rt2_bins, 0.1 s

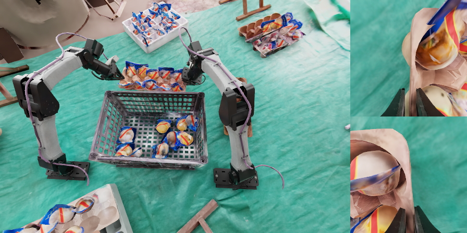R 462 -157 104, 12 34 -93, -8 -93 -35, 8. L 485 202 105, 13 -55 -83, -7 -84 54, 10. Camera -21 -138 788, 38 4 -92, 5 -100 -2

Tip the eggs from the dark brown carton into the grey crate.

0 126 127 143 128 119 129 239 125 127 143 127 119 129 239
